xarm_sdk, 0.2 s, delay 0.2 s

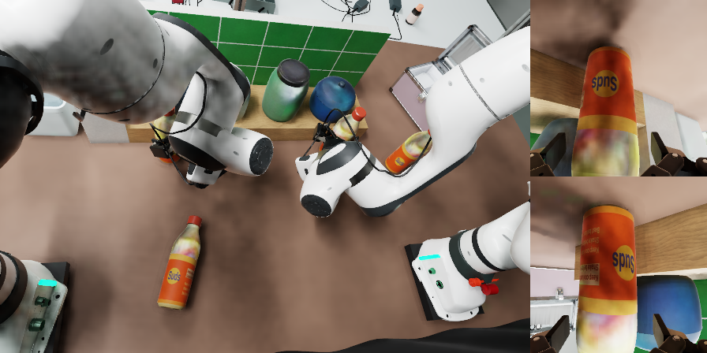R 386 -261 125, 80 -51 -31, 54 84 0, 90. L 355 234 118, 57 48 -66, -64 77 1, 90. Camera -121 199 815, 44 -25 -86, -10 -97 23
right.set_servo_cartesian([385.9, -260.8, 124.6, -179.9, 71.8, 147.6])
right.set_gripper_position(849)
left.set_servo_cartesian([355.3, 233.9, 117.6, 179.0, 48.5, -141.0])
left.set_gripper_position(850)

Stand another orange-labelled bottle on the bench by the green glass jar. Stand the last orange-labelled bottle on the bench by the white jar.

right.set_servo_cartesian([316.0, -274.6, 202.3, -200.6, 68.6, 116.8])
right.set_gripper_position(824)
left.set_servo_cartesian([303.1, 208.9, 115.1, 172.6, 40.0, -153.8])
